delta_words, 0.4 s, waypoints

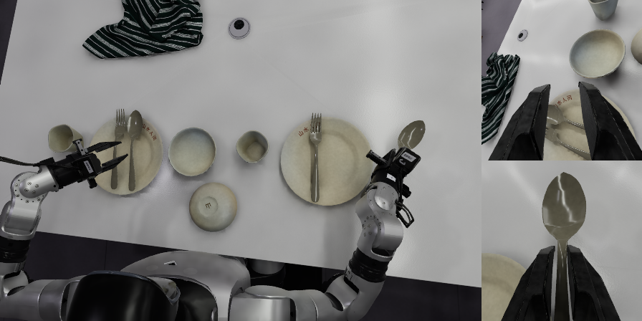R 188 783 132, 40 64 66, 80 12 -59, 9. L -372 672 137, 64 60 47, 25 42 -87, 23. Camera 850, -17 97 16, 98 18 0

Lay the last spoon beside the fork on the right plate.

R left 90 up 6 away 26 tipnear 1 ccw 26 tipleft 1 close 9 L right 38 down 56 near 59 tipnear 10 cw 4 tipright 5 open 1
